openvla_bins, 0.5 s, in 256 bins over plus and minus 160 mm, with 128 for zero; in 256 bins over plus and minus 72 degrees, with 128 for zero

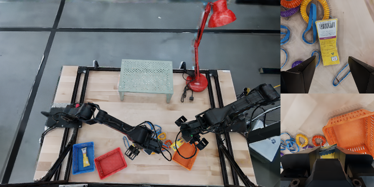R 240 238 902, -27 58 77, 64 71 -30, 23. L -9 286 932, -3 43 90, -61 71 -35, 51. Camera 1019, 1 -43 -90

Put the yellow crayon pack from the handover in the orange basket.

157 172 160 130 123 101 0 127 129 128 127 128 128 161
